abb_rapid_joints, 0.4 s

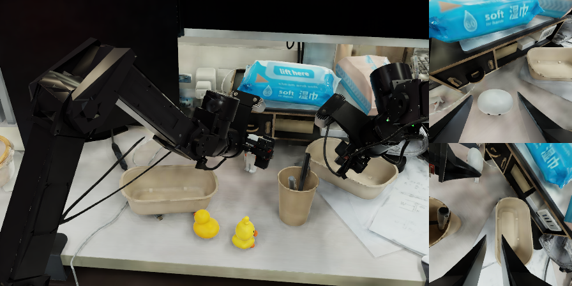R joints 11 85 54 -20 -10 -40, 380 -198 105, 54 29 -79, 73 -63 27, 21. L joints -35 121 71 22 -2 0, 469 -25 70, 72 -48 -50, -56 -83 0, 77. Camera -342 14 610, 83 4 -55, 5 -100 0
T_ROB_R: MoveAbsJ [11.1,85.4,54.4,-20.0,-9.7,-40.0], vmax, fine, tool0;
T_ROB_R: g_MoveTo 21.0;
T_ROB_L: MoveAbsJ [-35.3,120.9,71.2,21.6,-2.2,-0.2], vmax, fine, tool0;
T_ROB_L: g_MoveTo 77.2;

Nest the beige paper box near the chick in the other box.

T_ROB_R: MoveAbsJ [11.1,85.5,54.3,-19.9,-10.3,-40.0], vmax, fine, tool0;
T_ROB_R: g_MoveTo 21.2;
T_ROB_L: MoveAbsJ [-35.3,120.9,71.1,21.9,-2.8,-0.4], vmax, fine, tool0;
T_ROB_L: g_MoveTo 78.4;
